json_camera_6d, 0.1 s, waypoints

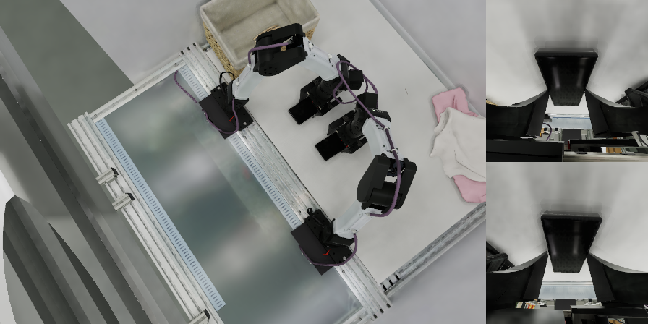R 362 -78 1061, 6 13 99, 58 80 -14, 75. L 259 -217 1084, -2 17 99, 59 80 -13, 74. Camera 1043, 0 -16 -99
{"right": {"position": [0.362, -0.078, 1.061], "rotation": [0.812, -0.583, 0.027, 0.581, 0.802, -0.142], "gripper": 0.075}, "left": {"position": [0.259, -0.217, 1.084], "rotation": [0.810, -0.575, 0.112, 0.586, 0.800, -0.129], "gripper": 0.074}}

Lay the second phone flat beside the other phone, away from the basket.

{"right": {"position": [0.362, -0.077, 1.064], "rotation": [0.810, -0.585, 0.034, 0.584, 0.799, -0.143], "gripper": 0.034}, "left": {"position": [0.259, -0.217, 1.086], "rotation": [0.805, -0.583, 0.111, 0.594, 0.794, -0.131], "gripper": 0.033}}
